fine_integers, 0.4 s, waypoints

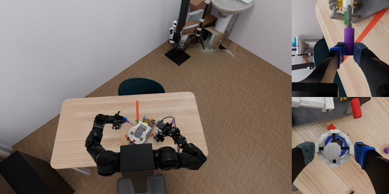R 245 -159 129, 35 35 -87, 72 -70 1, 61. L 353 90 139, 17 -85 -49, -40 40 -83, 15. Camera -162 -38 1334, 50 -3 -86, -8 -100 -1
24471,-15884,12860,-26348,-11175,-7027,6086,35294,8976,13865,6744,-25718,15492,1470

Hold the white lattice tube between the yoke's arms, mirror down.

24471,-15884,12860,-26353,-11113,-7052,360,35360,8894,13910,6748,-25681,15503,0
